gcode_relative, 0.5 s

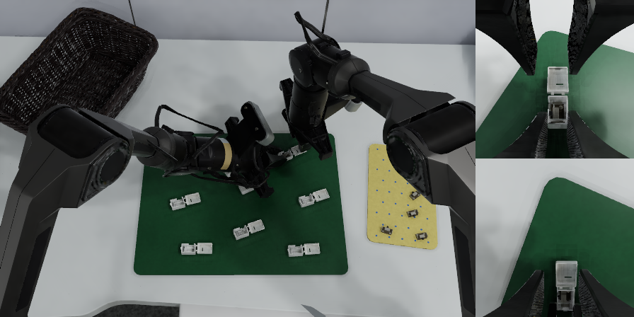R 401 -107 40, 2 0 -100, -92 -40 -1, 27. L 378 -64 17, 32 -74 -59, -92 -39 -1, 15. Camera -120 -2 866, 50 1 -86, 1 -100 -1

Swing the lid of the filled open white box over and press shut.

T1 G91 G1 X0.9 Y-2.3 Z-1.9 A0.0 B0.0 C0.0 S27.1
T2 G91 G1 X0.0 Y0.0 Z0.0 A0.0 B0.0 C0.0 S11.9
